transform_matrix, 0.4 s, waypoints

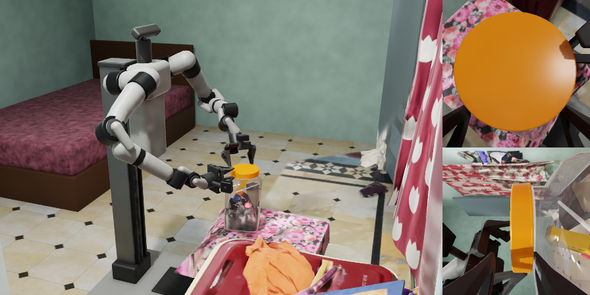R 388 -84 241, 54 84 1, 2 1 -100, 36. L 398 7 238, 37 -49 -79, -80 -60 0, 87. Camera 929 -1646 950, -33 88 -34, 94 35 0
right matrix: 0.843 0.020 0.538 0.388 -0.538 0.005 0.843 -0.084 0.014 -1.000 0.015 0.241; gripper: 0.036
left matrix: 0.471 -0.802 0.367 0.398 -0.634 -0.598 -0.491 0.007 0.613 -0.001 -0.790 0.238; gripper: 0.087

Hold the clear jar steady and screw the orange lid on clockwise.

right matrix: 0.842 -0.001 0.539 0.387 -0.539 -0.011 0.842 -0.090 0.005 -1.000 -0.009 0.226; gripper: 0.048
left matrix: 0.467 -0.809 0.356 0.398 -0.634 -0.587 -0.504 0.007 0.617 0.009 -0.787 0.238; gripper: 0.074
